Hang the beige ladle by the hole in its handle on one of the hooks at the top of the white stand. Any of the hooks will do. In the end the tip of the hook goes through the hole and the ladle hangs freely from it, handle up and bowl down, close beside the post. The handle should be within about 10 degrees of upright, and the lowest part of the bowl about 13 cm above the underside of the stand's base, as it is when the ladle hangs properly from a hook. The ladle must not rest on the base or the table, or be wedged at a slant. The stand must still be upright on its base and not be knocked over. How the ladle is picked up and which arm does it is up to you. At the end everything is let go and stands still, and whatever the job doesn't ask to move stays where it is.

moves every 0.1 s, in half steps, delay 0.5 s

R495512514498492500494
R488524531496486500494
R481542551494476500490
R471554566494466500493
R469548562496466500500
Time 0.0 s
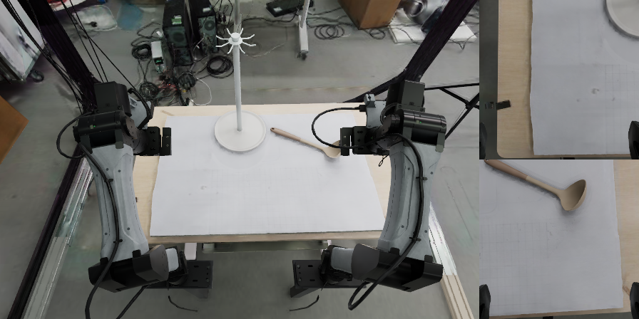C558 R580647355506588548600494499098 L440648351497588547600503500098

R467544564500464500494
R463542568502462502494
R463546566500462502500
R462552570498460502493
R460556570498458502493
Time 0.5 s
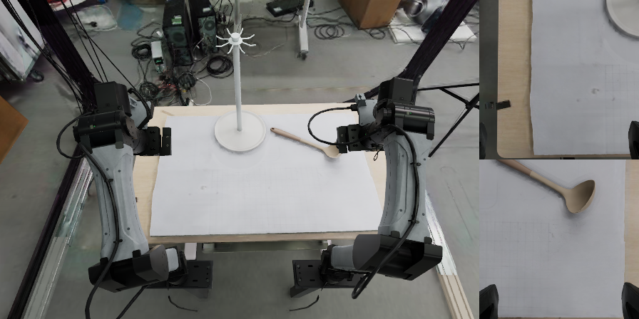C558 R577655363502590543599493510087 L440648351497588547600503500098

R459550566500460504500
R457548568500460504494
R458546570502458504494
R458540570504458504500
R456542570504458504493
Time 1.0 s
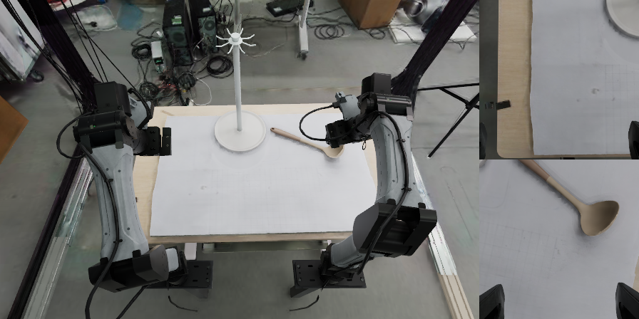C558 R572665375494592539595493530075 L440648351497588547600503500098

R456542570504458504493
R455542568504460504500
R455548566504458506494
R453550562502458506494
R453550562502458506500
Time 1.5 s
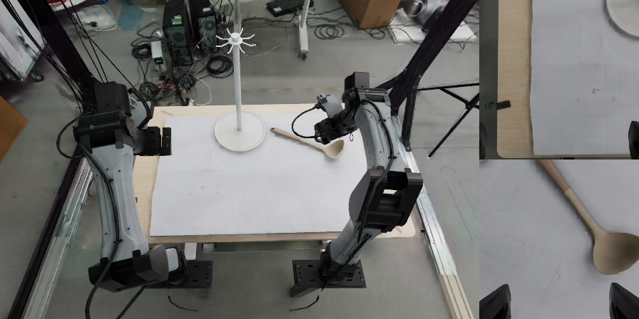C558 R566677387486593533586495550066 L440648351497588547600503500098

R451552561502458506493
R451554559502458506493
R453554552500460506500
R462536536500470506500
R465532526500472506500
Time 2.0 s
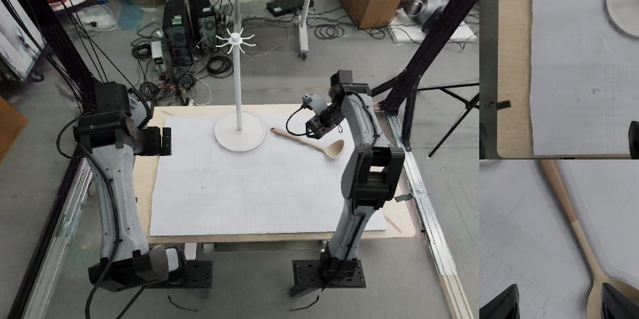C558 R560689400480594528573496568058 L440648351497588547600503500098

R467526518498474506500
R467526520498476506500
R467532514496478506500
R468530504494482506500
R470524502494484508500
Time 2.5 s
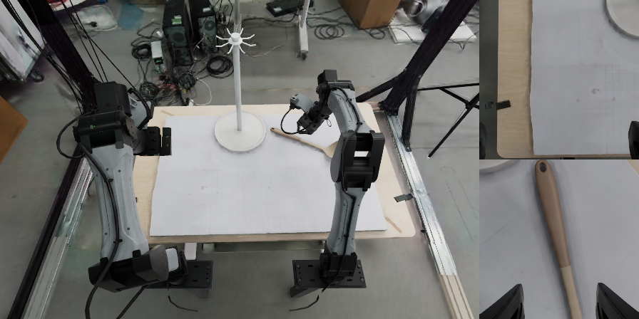C558 R555699410475594525559495580051 L440648351497588547600503500098

R472518503494486508500
R474516503496486508500
R474520501494486506500
R472522499494486506500
R474518499494488506500
